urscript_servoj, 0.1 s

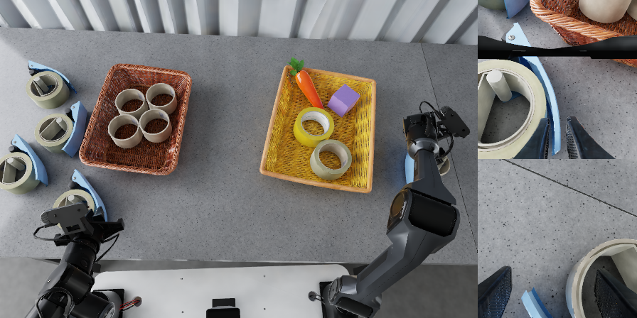R joints -23 114 -85 -38 49 66, 389 -575 46, 19 -55 -81, -94 -34 1, 64. L joints -25 40 -18 42 40 -64, 208 300 78, 74 14 -66, 22 -98 3, 15. Camera -2 -1 868, 40 -5 -92, -4 -100 4
servoj([-0.4078, 1.9931, -1.4835, -0.6565, 0.8529, 1.1451]) # right
rq_move(92) # right
servoj([-0.4415, 0.6897, -0.3225, 0.7313, 0.6981, -1.1124]) # left
rq_move(216) # left

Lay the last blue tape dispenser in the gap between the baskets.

servoj([-0.4091, 1.9846, -1.4710, -0.6553, 0.8479, 1.1522]) # right
rq_move(89) # right
rq_move(218) # left
